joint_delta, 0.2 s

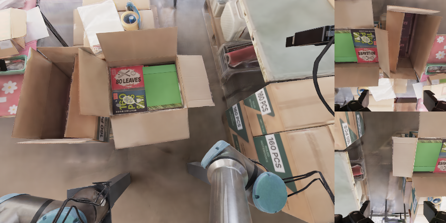R joints 44 -126 110 -94 -69 -42, 377 -367 837, 48 2 -88, 0 100 2, 87. L joints 71 -125 112 -104 -83 -15, 381 352 834, 47 -3 -88, 4 100 -1, 88. Camera 162 30 1156, 24 -11 -96, -15 -99 8

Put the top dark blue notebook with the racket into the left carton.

L497538488504488501500
